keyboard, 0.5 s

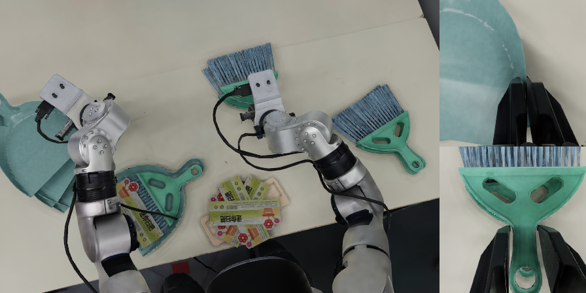R 80 883 332, -16 79 59, 96 -2 29, 25. L -276 828 296, -57 73 37, 55 2 83, 3. Camera 937, 0 96 27, 100 0 0

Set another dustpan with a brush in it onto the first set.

R> a1 w1 x17 L> d1 w1 x3
